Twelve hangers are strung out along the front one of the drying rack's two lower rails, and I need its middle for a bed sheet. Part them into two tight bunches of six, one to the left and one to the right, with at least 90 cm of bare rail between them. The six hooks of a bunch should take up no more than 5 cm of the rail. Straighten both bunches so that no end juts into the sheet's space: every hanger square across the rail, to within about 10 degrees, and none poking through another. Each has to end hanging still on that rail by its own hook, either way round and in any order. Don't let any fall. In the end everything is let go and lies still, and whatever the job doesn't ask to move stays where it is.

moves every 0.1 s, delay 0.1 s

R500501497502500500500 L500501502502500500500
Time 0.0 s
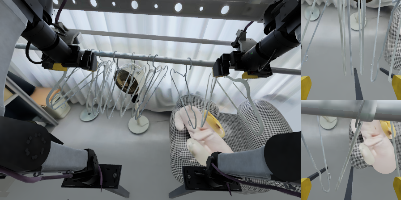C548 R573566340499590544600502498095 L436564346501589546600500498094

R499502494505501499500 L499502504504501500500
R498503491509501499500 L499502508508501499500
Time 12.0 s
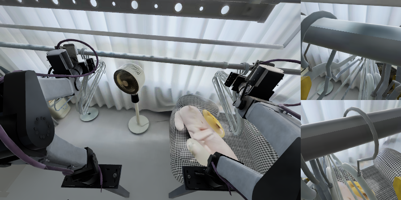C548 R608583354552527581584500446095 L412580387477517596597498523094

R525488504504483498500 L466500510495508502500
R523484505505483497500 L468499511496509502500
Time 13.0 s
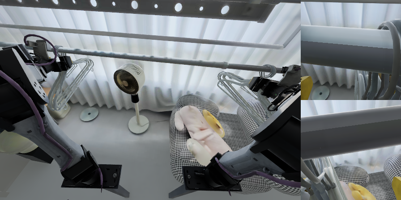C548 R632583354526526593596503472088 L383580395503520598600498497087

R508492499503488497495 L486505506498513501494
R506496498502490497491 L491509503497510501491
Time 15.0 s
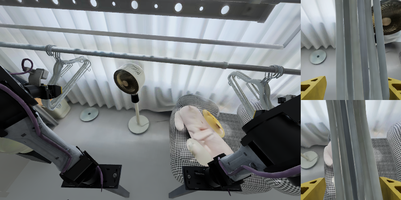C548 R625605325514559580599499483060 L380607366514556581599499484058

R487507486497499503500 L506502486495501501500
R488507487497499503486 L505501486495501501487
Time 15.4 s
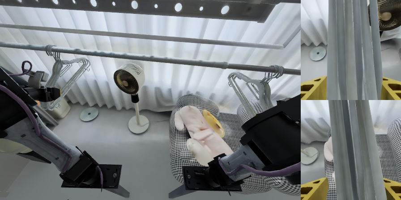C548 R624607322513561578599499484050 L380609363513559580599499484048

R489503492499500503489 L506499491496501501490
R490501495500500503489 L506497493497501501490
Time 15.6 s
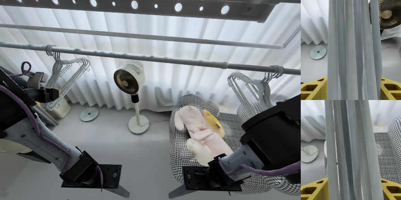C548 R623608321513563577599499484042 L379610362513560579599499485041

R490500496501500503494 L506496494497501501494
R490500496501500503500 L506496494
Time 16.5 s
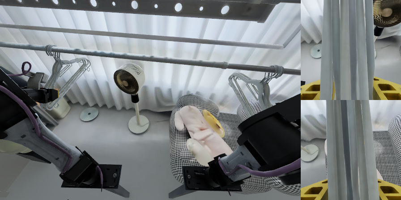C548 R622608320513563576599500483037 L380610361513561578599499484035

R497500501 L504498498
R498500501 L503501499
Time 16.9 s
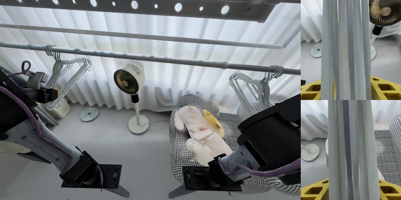C548 R621608319512564576599501484037 L380609360513562577599500484035

R498499502
R498499502
R498499502
R498499502
R498499502
R498499502
R498499502
R499499502
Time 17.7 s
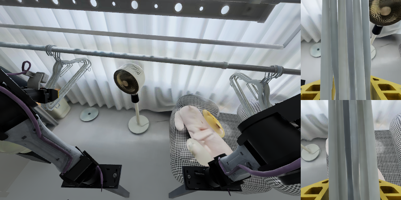C548 R621608319512564576599501484037 L381609360513562577599499484035

hold
hold
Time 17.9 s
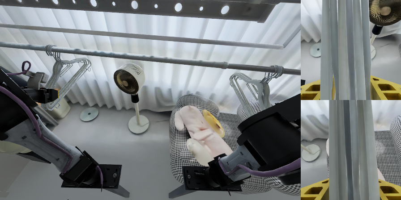C548 R621608320512563577599501484037 L381609360513562577599499484035

hold
hold
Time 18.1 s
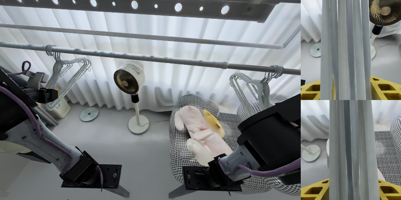C548 R621608320511563577599501484037 L381609360513562577599499484035

R500500500501500500514 L500499500500500500515
R500499500500500500514 L500498500500500500515
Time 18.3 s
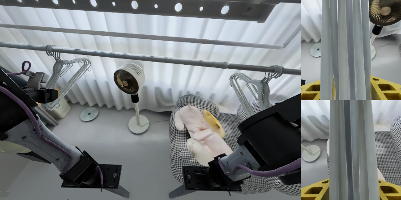C548 R621608320511563577599501484039 L381609360513562577599499484038

R500496500501500500526 L499494500501500499526
R500493500502501500519 L499491500502500499518
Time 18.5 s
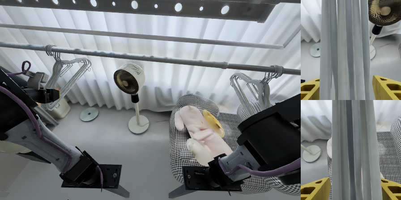C548 R621608320511563577599502485058 L381609360513562577599499484057

R501479501506501499527 L499478502507501499526
R502466502509501498517 L499464504511501499517
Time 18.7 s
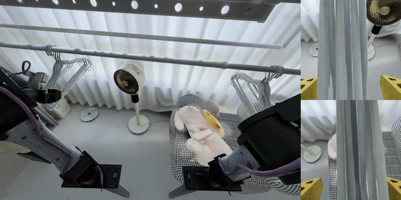C548 R620607320510562578599503485076 L381609360514562577599498484075

R503447505516501496519 L499445508518501498519
R504432509522500495511 L499430511524501497511
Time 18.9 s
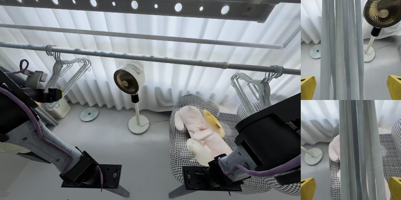C548 R620604320511559580599503484086 L382605360514560579599499484085

R504423512526500495506 L499421515528501495506
R503420515527499495500 L498417518531501495500
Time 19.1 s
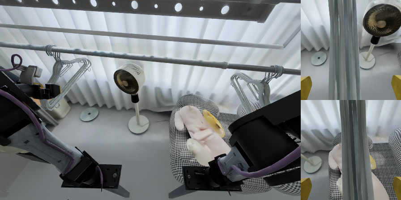C548 R621592321513547587599502484094 L382594361514549586599500484093

R504427514525500495500 L498424518529501495500
R505433513523500495500 L498431516526501496500
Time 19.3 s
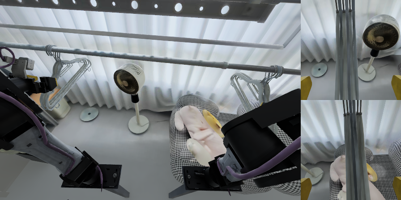C548 R621583323514536592599503484094 L382583363514536592599500485093

R505452509516500496500 L498453510518502497500
R504469506510500496500 L499473506511502497500
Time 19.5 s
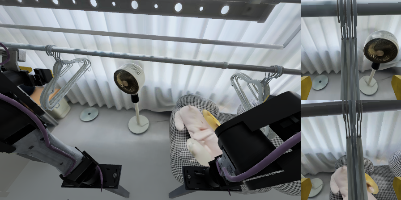C548 R621575324515526595599503484094 L381575365514526595599501485093

R503482503505500497500 L499487504506502497500
R503488501502501497500 L499493502504501498500
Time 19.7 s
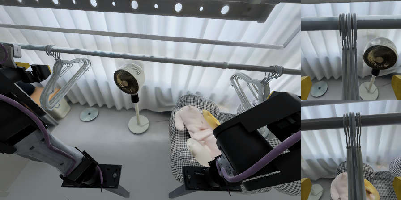C548 R622573325514524596599504484094 L381573365515524596599500485093

R503491501501501497500 L499495502503501499500
R503491501501501497500 L499496501503501499500
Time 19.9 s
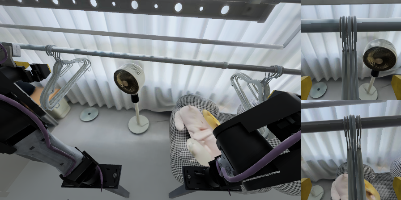C548 R622573325514523596599504485094 L381573366515523596599499485093

R503491501501501497500 L499495501
R503491501501501496500 L499495501
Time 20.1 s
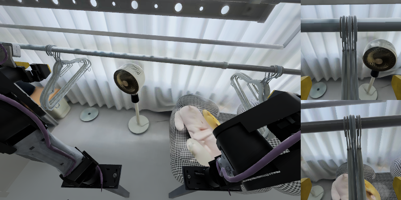C548 R622573325514523596599505485094 L382573366515523596599499485093

R503492501501501496500 L499495501
R503492501501501496500 L499495501
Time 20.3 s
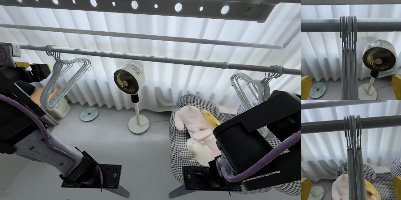C548 R622573325514523596599505485094 L382572366515523596599499485093

R503492500501501496500 L499496501
R503493500500501496500 L499496501
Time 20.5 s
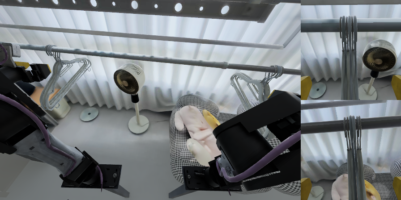C548 R622573325514523596599505485094 L382572366515523596599499485093

R503493501500501496500 L499497501
R502493501500501496500 L499497501
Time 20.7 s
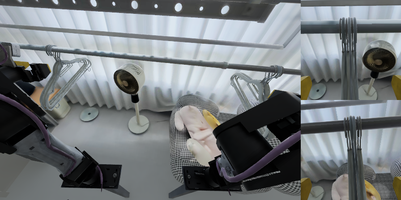C548 R622573325514523596599505485094 L382572366515522596599499484093

R503493501500501496500 L499498501
R503493500500501496500 L499499501
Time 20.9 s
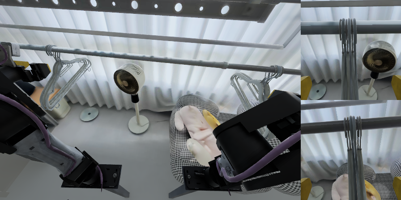C548 R622573325514523596599505485094 L382572366516521596599499484093

R503493500500501496500 L499499500
R503493500500501496500
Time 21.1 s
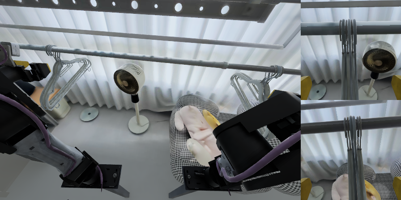C548 R622573325514523596599505485094 L382571366516521596599499484093

R502493501500501496500
R502493501500501496500
R503493501500501497500
R503493500500501496500
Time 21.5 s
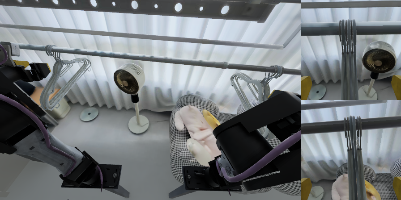C548 R622573325514523596599505485094 L382571366516521596599499484093

R503493500500501496500
R503493500500501496500
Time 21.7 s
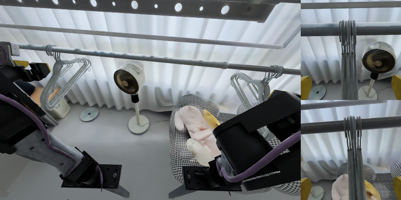C548 R622573325514523596599505485094 L382571366516521596599499484093

R503493500500501497500 L498501501
R503493500500501497500 L499501501
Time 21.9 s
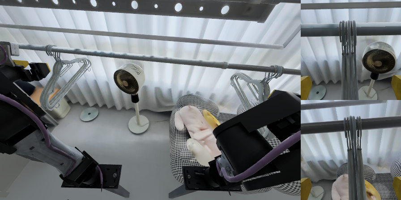C548 R622573325514523596599505485094 L382571366516521597599499484093

R503493500500501497500 L499502501
R503493501500501497500 L499502501
R503493501500501497500 L499502501
R503494500500501497500 L499502501
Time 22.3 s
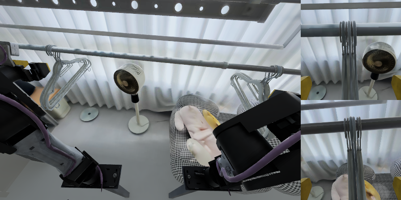C548 R622572325514522596599504485094 L382571366516520597599500484093

R503496500500502497500 L499502501
R503496500500501497500 L499502501
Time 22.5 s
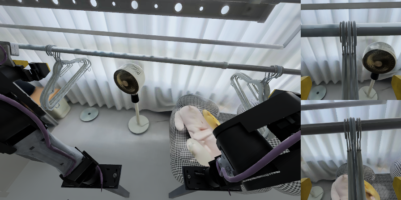C548 R622572325514522596599504485094 L382571366516520597599500484093

R503496500500501497500 L499502500
R502496500 L499502500
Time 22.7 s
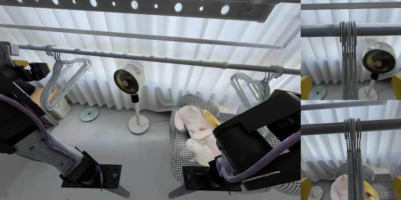C548 R622572325514522597599504485094 L382571366516520597599500484093

R502496500 L499502500
R502496500
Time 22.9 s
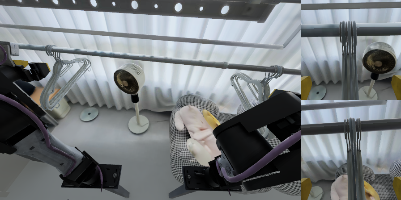C548 R622572325514522597599504485094 L382571366516520597599500484093

done
